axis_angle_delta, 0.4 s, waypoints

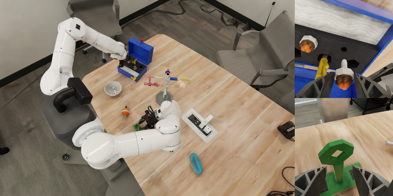R 265 -78 57, -72 28 -64, 36 93 0, 39. L 508 409 116, 41 29 -86, -58 81 0, 26. Camera 44 -447 1146, 31 41 -86, 79 -61 0

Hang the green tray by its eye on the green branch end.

right position: -0.5 0.2 -0.4; rotation: 0.26 0.70 0.66 0.2; gripper: 3.2
left position: 0.0 0.0 0.0; rotation: -0.96 0.25 0.10 0.1; gripper: 1.9
